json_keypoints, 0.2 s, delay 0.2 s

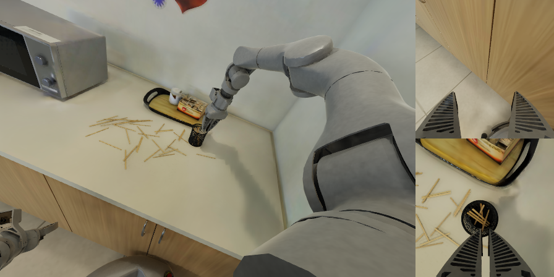R 597 -479 127, 18 -3 -98, -17 -99 0, 13. L 454 224 -177, 53 -2 -85, -2 -100 1, 119. Base. Head -33 45. Camera 60 -10 640, 57 -54 -62, -45 -84 32
{"right": {"points": [575.9, -475.0, 245.0, 599.9, -462.7, 126.9, 594.3, -495.1, 126.9]}, "left": {"points": [391.3, 226.9, -74.7, 453.1, 154.7, -175.7, 455.9, 293.6, -177.7]}, "base": [0.0, 0.0, 0.000], "head": [-0.583, 0.792]}

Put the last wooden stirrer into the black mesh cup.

{"right": {"points": [575.9, -474.7, 247.0, 599.9, -461.8, 129.0, 594.2, -495.1, 129.0]}, "left": {"points": [391.2, 226.9, -74.7, 453.1, 154.8, -175.6, 455.9, 293.6, -177.6]}, "head": [-0.583, 0.791]}
